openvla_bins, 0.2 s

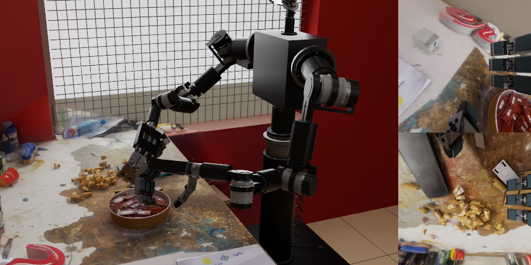R -255 144 2009, -53 56 64, 60 -29 75, 114, tips -112 -40 144, -160 -172 130, -136 -196 131, -109 -214 123. L -109 231 1518, -12 99 -4, -97 -13 -19, 58, tips -112 60 135, -120 128 137, -94 145 136, -70 163 128. Camera 887, 0 -94 -34

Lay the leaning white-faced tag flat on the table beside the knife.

130 127 131 128 128 128 255 128 128 128 128 128 128 128 128 128 128 128 128 128 128 128 128 128 128 128 128 128 128 128 128 128 128 128 128 128 128 128
